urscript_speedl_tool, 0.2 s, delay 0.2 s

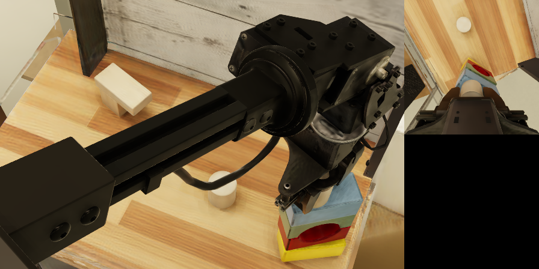R 94 466 239, 1 100 0, 72 0 69, 28. Camera 604, 0 85 52, 100 0 0

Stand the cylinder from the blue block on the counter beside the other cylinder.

speedl(in_tool([0.047, -0.051, -0.045, -0.01, -0.02, -0.62]), a=5)
rq_move(168)
